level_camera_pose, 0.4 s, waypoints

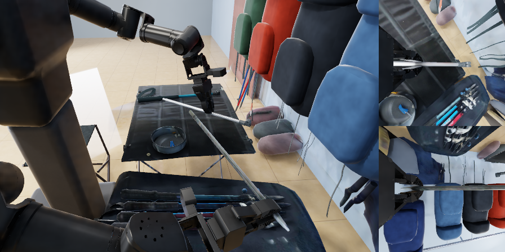R 189 444 320, 92 0 39, 0 -100 0, 13. L 93 527 915, 30 94 -18, -53 0 -85, 14. Camera 627, 0 56 83, 100 0 0
R547611330592500539500400500013 L523632479530594482447500415014

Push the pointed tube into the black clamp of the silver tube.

R547611330592500539500400500000 L494617489521594472419501441000
